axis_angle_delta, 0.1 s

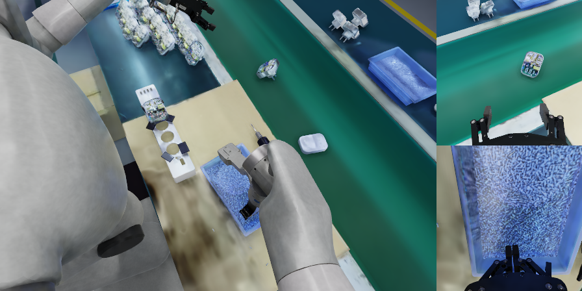R 322 -125 50, 1 0 -100, 98 17 1, 2. L 466 435 194, 77 -29 -57, -37 -93 -3, 71. Camera 170 -223 701, 21 42 -88, 90 -44 0

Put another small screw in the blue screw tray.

right position: -0.2 0.2 -0.6; rotation: -0.08 0.99 0.13 0.4; gripper: 1.9
